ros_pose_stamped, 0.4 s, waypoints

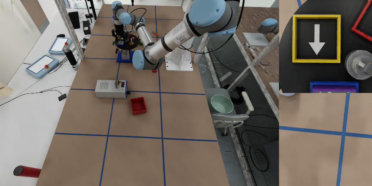R 506 -773 196, -4 2 -100, 10 -100 -3, 87. L 569 6 231, 1 0 -100, -96 29 -1, 73. Camera 377 1107 1048, 1 -55 -83, -100 -3 1
right_pose: {position: {x: 0.5060, y: -0.7725, z: 0.1963}, orientation: {x: -0.999, y: -0.048, z: 0.021, w: 0.012}}
right_gripper: {position: 0.0871}
left_pose: {position: {x: 0.5695, y: 0.0058, z: 0.2308}, orientation: {x: -0.595, y: 0.804, z: -0.004, w: 0.001}}
left_gripper: {position: 0.0730}

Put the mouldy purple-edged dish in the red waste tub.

right_gripper: {position: 0.0870}
left_pose: {position: {x: 0.5675, y: 0.0057, z: 0.2208}, orientation: {x: -0.594, y: 0.805, z: 0.002, w: 0.000}}
left_gripper: {position: 0.0731}
